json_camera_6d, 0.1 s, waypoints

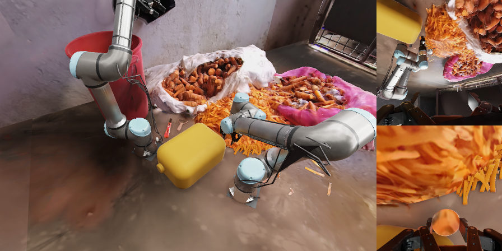R 244 98 1155, -10 79 60, 78 44 -44, 52. L -132 -557 931, 82 54 20, 28 -68 67, 87. Camera 980, 0 -70 -71
{"right": {"position": [0.244, 0.098, 1.155], "rotation": [0.618, -0.426, 0.661, 0.780, 0.441, -0.444], "gripper": 0.052}, "left": {"position": [-0.132, -0.557, 0.931], "rotation": [-0.503, 0.491, 0.711, 0.284, -0.683, 0.673], "gripper": 0.087}}

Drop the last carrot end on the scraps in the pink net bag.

{"right": {"position": [0.244, 0.042, 1.169], "rotation": [0.617, -0.427, 0.661, 0.780, 0.441, -0.443], "gripper": 0.012}, "left": {"position": [-0.131, -0.557, 0.930], "rotation": [-0.507, 0.490, 0.709, 0.285, -0.681, 0.674], "gripper": 0.087}}
